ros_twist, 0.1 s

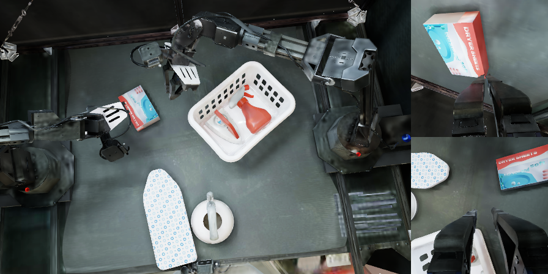R 145 44 184, -40 46 -80, 91 28 -30, 17. L 144 215 85, 42 -20 -89, -25 91 -32, 0. Camera -194 -23 1018, 24 -2 -97, -11 -99 -1

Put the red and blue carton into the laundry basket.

right_twist: {linear: {x: 0.076, y: 0.068, z: -0.123}, angular: {x: 0.06, y: 0.12, z: 0.00}}
right_gripper: {position: 0.011}
left_twist: {linear: {x: 0.000, y: 0.000, z: 0.000}, angular: {x: 0.05, y: -0.01, z: 0.04}}
left_gripper: {position: 0.000}
